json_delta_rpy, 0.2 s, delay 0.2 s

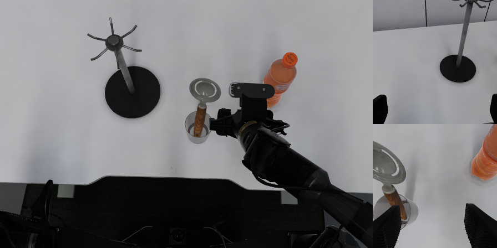R 277 -136 198, 56 8 -82, 2 -100 -9, 59. L 109 267 296, 88 -17 -45, -18 -98 2, 99. Camera 28 -30 971, 28 1 -96, 2 -100 0

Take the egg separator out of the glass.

{"right": {"position": {"x": -0.9, "y": 11.4, "z": -5.3}, "rotation": {"roll": 0.1, "pitch": 0.3, "yaw": 0.7}, "grip": 0.58}}
